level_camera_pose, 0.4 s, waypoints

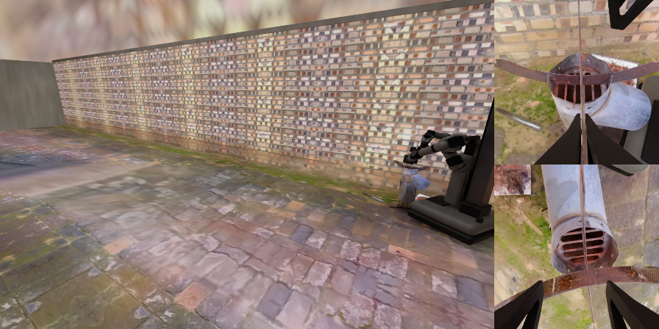R 1558 599 2135, -12 99 2, -74 -7 -67, 53. L 1439 628 2064, 55 50 66, 77 0 -64, 3. Base. Camera 1124, 0 30 95, 100 0 0
R889650784488599502426493433053 L860657766555550566577500436003 B500500500

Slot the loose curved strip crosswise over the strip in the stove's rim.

R888651781490599507433498426054 L861660765556550566577499436000
